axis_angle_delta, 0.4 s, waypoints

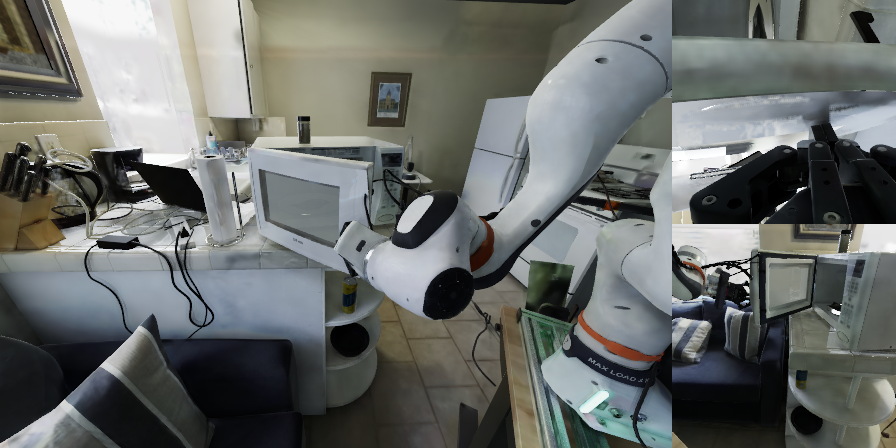R 570 125 691, 75 -58 -30, -25 17 -95, 2. Camera 323 587 982, 45 -79 -41, -86 -50 2

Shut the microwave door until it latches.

position: -0.9 -5.8 1.0; rotation: 1.00 0.05 -0.07 1.0; gripper: 0.2
